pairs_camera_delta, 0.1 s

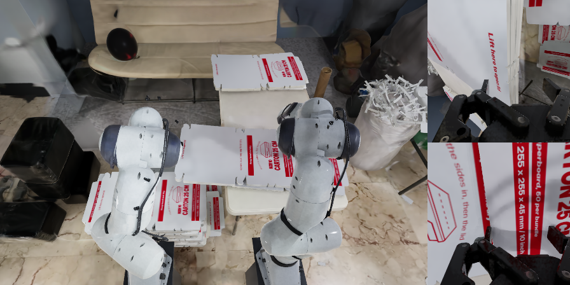R 411 26 1330, -16 53 83, -98 -21 -5, 88. L -199 22 1316, 63 14 76, -76 27 58, 88. Camera 1152, 1 -57 -82

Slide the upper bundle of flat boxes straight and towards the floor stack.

R: position x=+1 y=+2 z=-5 rotation rx=+0.1 ry=-3.4 rz=+1.1 | L: position x=+6 y=+6 z=+0 rotation rx=+0.0 ry=-0.8 rz=-1.2
